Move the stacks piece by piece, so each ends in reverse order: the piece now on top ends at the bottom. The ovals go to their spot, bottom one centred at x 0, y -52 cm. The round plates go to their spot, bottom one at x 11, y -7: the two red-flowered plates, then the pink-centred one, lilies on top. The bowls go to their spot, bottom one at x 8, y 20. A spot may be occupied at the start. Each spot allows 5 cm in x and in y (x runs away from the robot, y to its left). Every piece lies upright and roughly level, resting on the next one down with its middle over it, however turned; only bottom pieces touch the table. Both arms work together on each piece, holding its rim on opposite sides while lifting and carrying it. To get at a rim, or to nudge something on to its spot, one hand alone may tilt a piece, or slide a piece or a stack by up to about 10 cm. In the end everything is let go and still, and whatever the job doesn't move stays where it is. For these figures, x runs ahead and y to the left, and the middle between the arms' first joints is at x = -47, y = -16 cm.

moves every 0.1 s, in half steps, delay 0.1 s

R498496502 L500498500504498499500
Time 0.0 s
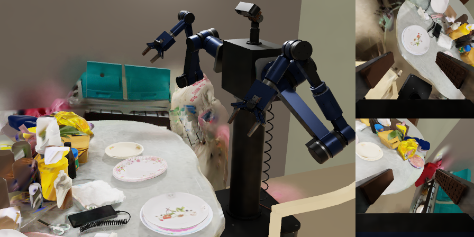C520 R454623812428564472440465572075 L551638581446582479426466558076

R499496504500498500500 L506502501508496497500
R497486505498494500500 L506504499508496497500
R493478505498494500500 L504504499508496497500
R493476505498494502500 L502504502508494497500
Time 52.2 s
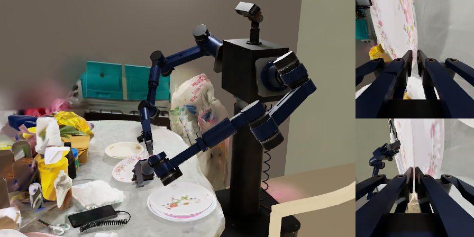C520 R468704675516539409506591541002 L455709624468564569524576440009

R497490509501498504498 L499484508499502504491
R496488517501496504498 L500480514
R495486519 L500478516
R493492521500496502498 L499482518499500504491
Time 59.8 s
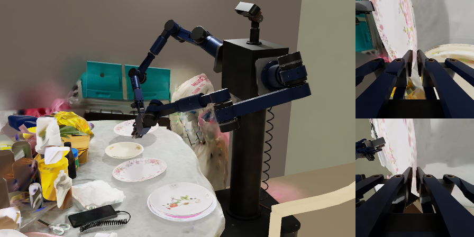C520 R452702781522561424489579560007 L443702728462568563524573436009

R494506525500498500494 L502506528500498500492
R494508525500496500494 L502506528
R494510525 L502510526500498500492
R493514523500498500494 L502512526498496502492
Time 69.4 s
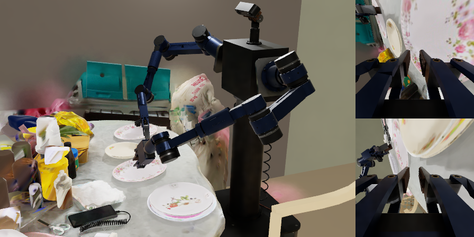C520 R463701713517550415498586550018 L454700648464563569518577438018

R506500473 L504502471
R506500473 L504502471
R506500471 L504502471500502500500
R506500471498502500500 L504502471
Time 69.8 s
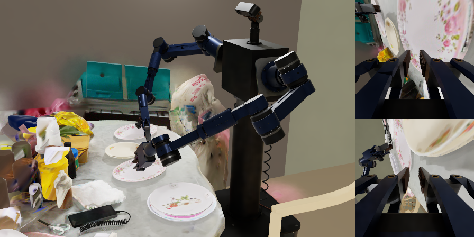C520 R464701707516549414499587549018 L454700642465563569518577438018

R506500473 L502502471
R506502473 L502502471500502498500
R506502471498502498500 L504502471
R506502471 L504502471
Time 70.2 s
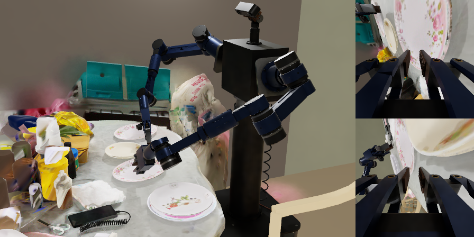C520 R465702701515548414500587548018 L454700635466563569517577438018

R508502473 L504504473502502500500
R506502475 L502504473
R505504477 L502504475
R505504477498502498500 L503504479
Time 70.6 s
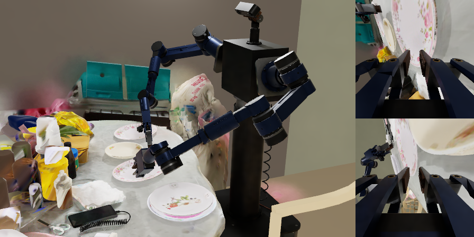C520 R466702696515547413501588548018 L455701630466563570516577439018

R505504481 L503504479
R506506485 L504506483
R502508486 L502506486
R502508486 L502506486
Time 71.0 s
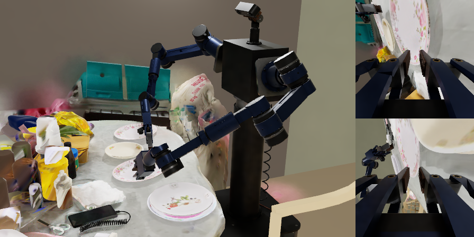C520 R467703692514546413501588547018 L455702626466563570516577439018

R502506488 L502506488
R502506490 L502508490
R503506491 L503506491
R501504494 L501504494
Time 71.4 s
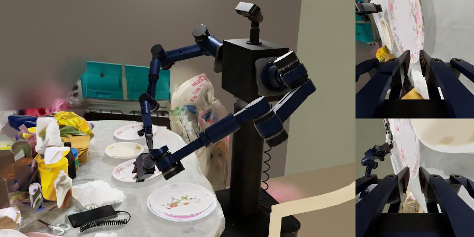C520 R467705690514546413502588547018 L455703623466563570517577439018

R501504494 L500506498
R501506494 L500508500
R501506494 L502508502
R499506496 L502508500
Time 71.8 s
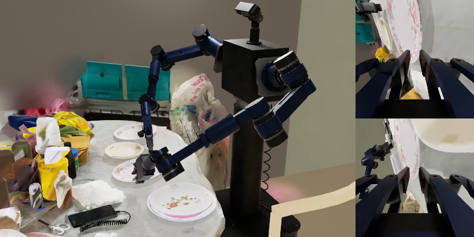C520 R468705689514546413501588547018 L455704623466563570517577439018

R501504496 L500506500
R501504496 L500506502
R501504496 L502506502
R500504498 L502506500
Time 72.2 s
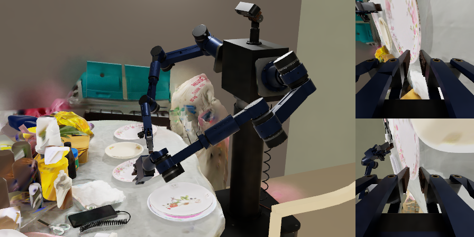C520 R468706688514546413501588547018 L455705623466563570517577439018

R500504498 L500506500
R499504496 L500506502
R501504496 L500506502
R501504496 L500506502
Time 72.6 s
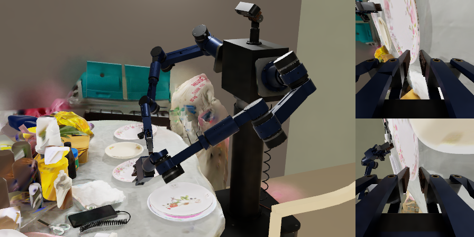C520 R468707687514546413501588547018 L455706623466563570517577439018

R501504496 L500506500
R502504498 L502506500
R500504498 L502506500
L502504502
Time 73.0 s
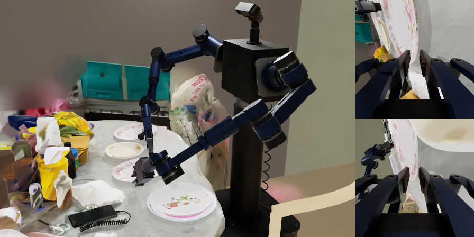C520 R468708687514546413501588547018 L455707623466563570517577439018

hold
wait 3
R502500498 L498502502
L497504505
R501504494 L497506507
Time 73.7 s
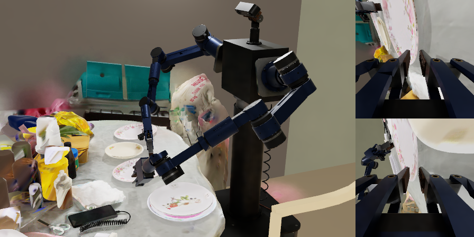C520 R468708686514546413501588547018 L455707624466563570516577439018

R501506492 L495506509
R501506492 L495506509
R501506492 L497506507
R501506492 L497506507
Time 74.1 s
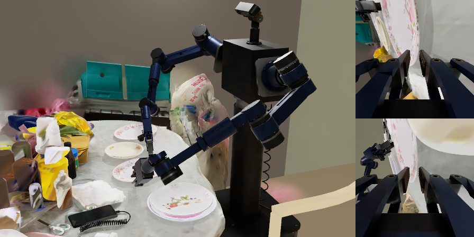C520 R468709685514546413501588547018 L454708625467563570516577439018

R503504491 L497504507
R501504494 L497504507
R501502494 L499504504
R501502494 L499504504
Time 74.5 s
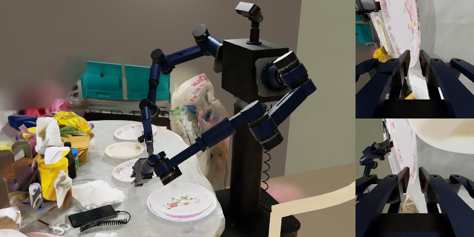C520 R468710684514546413501588547018 L453709627467563571516578439018

R501502494 L499504504
R501502496 L499504504
R501502496 L499502504
R501504496 L498502502
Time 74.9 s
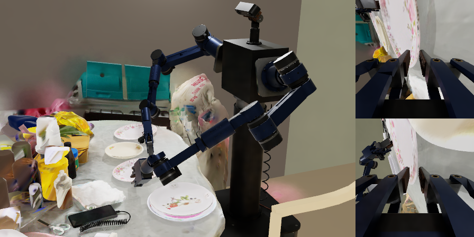C520 R468711683514546413501588547018 L453710627467563571516577439018

R499502496 L498504502
R501502496 L499504504
R501502496 L499502504
R501502496 L500502502
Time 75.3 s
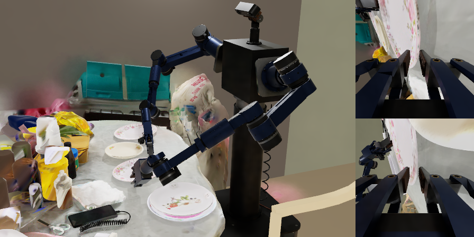C520 R469711682515546413501588547018 L453710628467563571516577439018

R501502496 L500504502
R501502494 L499504504
R501502494 L499504504
hold
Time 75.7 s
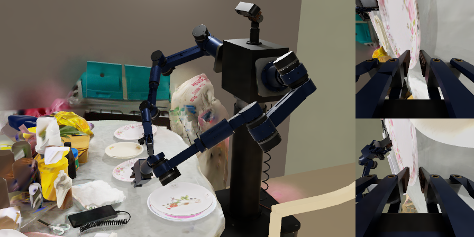C520 R469712681514546413501588547018 L453711629467563571517577439018

hold
R500500500500502500482 L500500500500502500482
R500500500500502500482 L500500500500502500482
R500500500500500500491 L500500500500500500490
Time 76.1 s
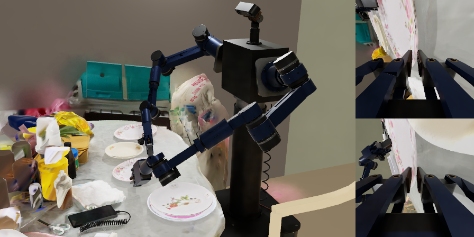C520 R468712681513547413502588547007 L452711628467563570516577439008

L500500500500500500495
L500500500500500500495
L500500500500500500495
hold
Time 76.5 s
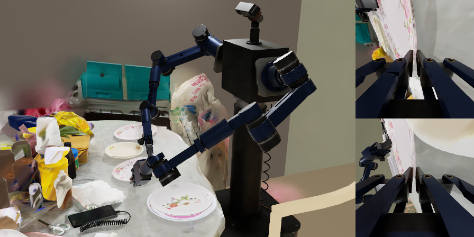C520 R468712681513547413502588547005 L452711628467563570516577438006

hold
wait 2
R500496500 L500496500
R500492500 L500492500
R501484504 L498484502
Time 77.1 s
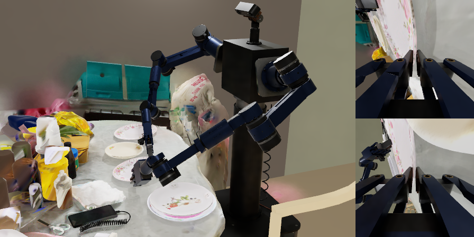C520 R468712681513547413502588547005 L452711628467563570516577438006

R501476508 L499476506
R499474508 L499474508
R498478512 L498476514
R499482518 L499478518
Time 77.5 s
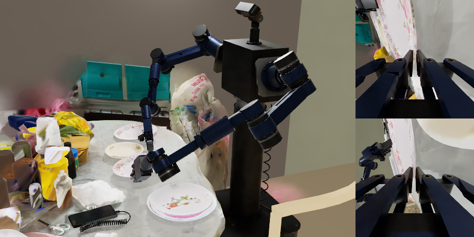C520 R468707683513547413502588547005 L452706630467563570516577438006

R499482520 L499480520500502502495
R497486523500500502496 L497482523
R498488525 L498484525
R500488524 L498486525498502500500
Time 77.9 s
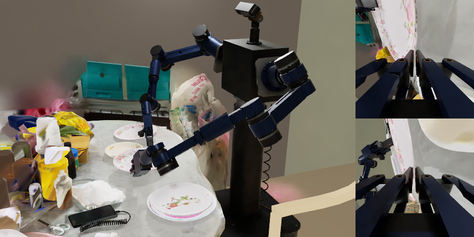C520 R468704687513547413500588547003 L452703635467563571516577439002

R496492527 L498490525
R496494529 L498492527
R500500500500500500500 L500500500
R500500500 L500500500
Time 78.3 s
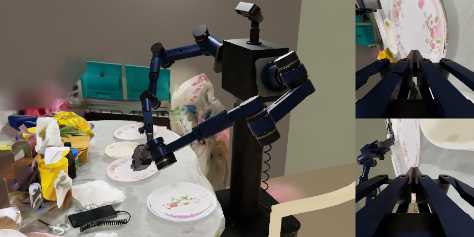C520 R468702691513547413499588547000 L452701640468563571515577438000

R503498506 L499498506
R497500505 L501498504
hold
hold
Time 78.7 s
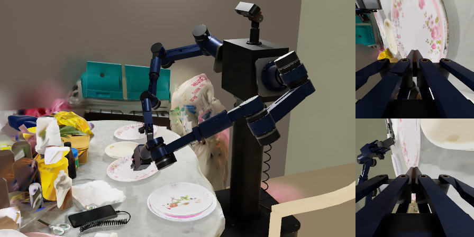C520 R468702691513547413499588547000 L452701640468563571515577438000

R500500500500502498518 L502502488500500500514
R500500500500502498518 L505504477500500500508
R495504495500504498516 L504506473500500500511
R488508488500506498500 L504506471
R488510486501506496500 L506504471502498500507
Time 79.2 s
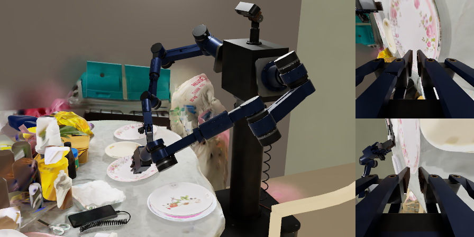C520 R467702691512546412500588547017 L452702636468563571515577438009

R486512488501506496500 L506504473502498502506
R488512488 L506506473500500502505
R492514489500504498500 L506506473
R496514486 L504504473
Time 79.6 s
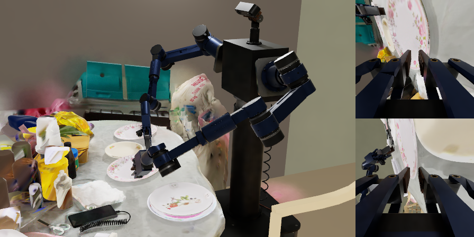C520 R465705688510547412504588547017 L453702630467562571515578439015

R500514484 L504504471
R502514484 L506504471
R504512483 L506504473
R502506490 L502502484
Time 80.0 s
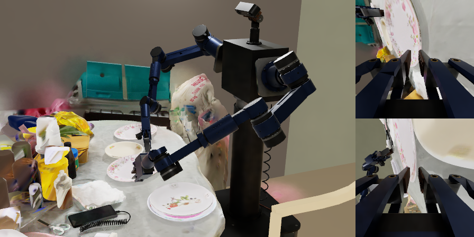C520 R464707685510546412504588547017 L455703624467562571515578439015

R502506490 L502508486502500500500
R500508486 L504512483
R502506488 L502508490
R501502496500500500483 L498510500
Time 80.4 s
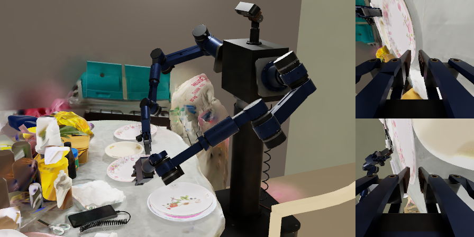C520 R465709682510546412505588547017 L455705620467562571516578440015

R500500500500500500483 L497516507
R500500500500500500492 L497516509
L499508504
hold
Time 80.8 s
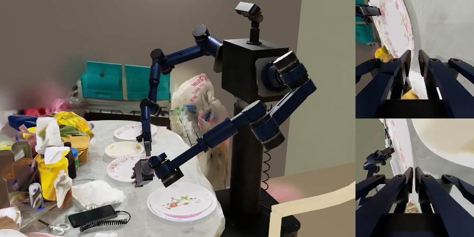C520 R465709682510546412504588547004 L454707621467562571516578440015

hold
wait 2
R502500498
R505502495
R509502493
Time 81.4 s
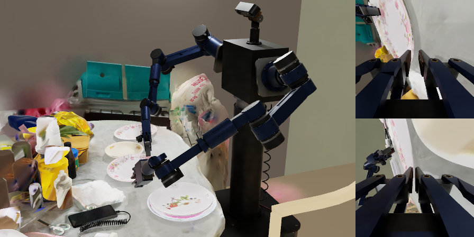C520 R465709682510546412504588547004 L454707621467562571515578440015

R511502490
R509502493500498500497
R507502495
R506504497500498500497
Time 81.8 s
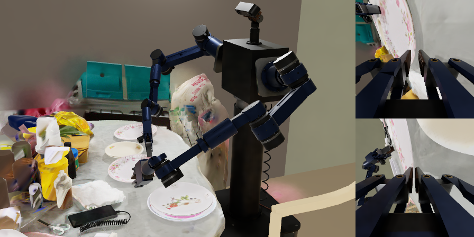C520 R467709680510546412504588547004 L454707621467562571515578439015

R508504497
R506506497
R506506497500498498497
R506504499
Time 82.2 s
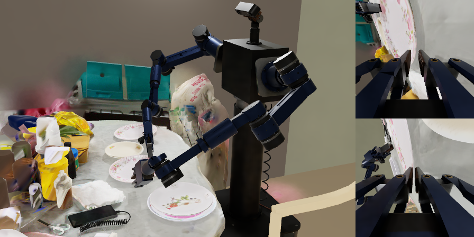C520 R468710680511546412504588547004 L454707621467562571515578440015

R504504499
R504504499
R504504499
R504504499500498500496
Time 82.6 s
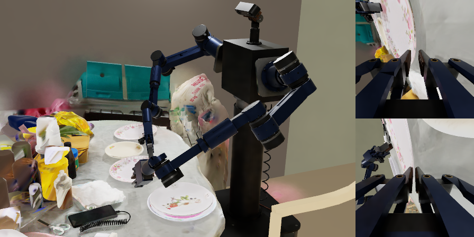C520 R468711680512546412504588547004 L454707621467562571515578439015

R504504497
R504504497
R502504500
R504504499
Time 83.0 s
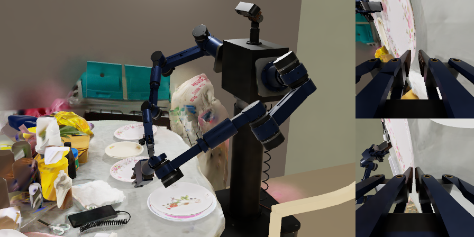C520 R469711679513546412504588547005 L454707621467562571515578439015

R504504499500498500496
R504504499
R502504500
hold
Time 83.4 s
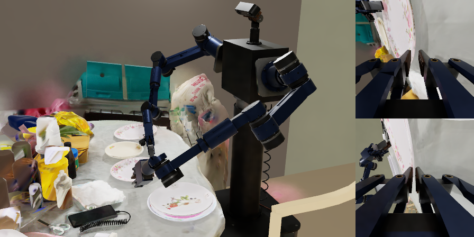C520 R470712679514546412504588547005 L454707621467562571515578440015

hold
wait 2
L497504505500500502500
L493506509501500504500
L495504509
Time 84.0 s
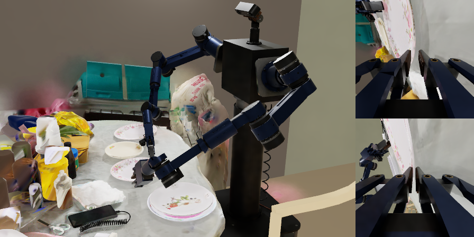C520 R470712679514546412504588547005 L454708622467561572514579440015

L495502509498502502500
L493504509499502504500
L493504509
L495504507500500502500
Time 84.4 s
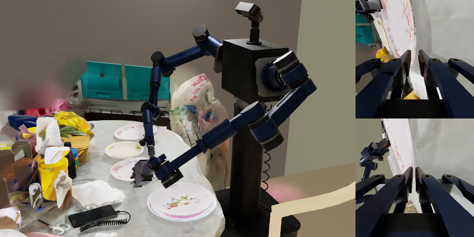C520 R470712679514546412504588547005 L453709624466561572512579439015

L497502507
L497504507
L497504507
L497504507500502502500
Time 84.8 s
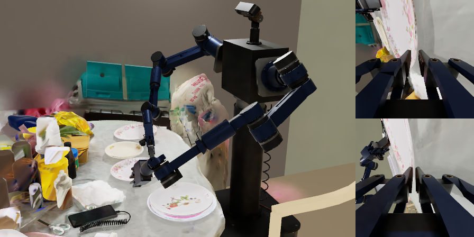C520 R470712679514546412504588547005 L452709625465560572511579439015

L497502505
L499502504
L498502502
L498502502
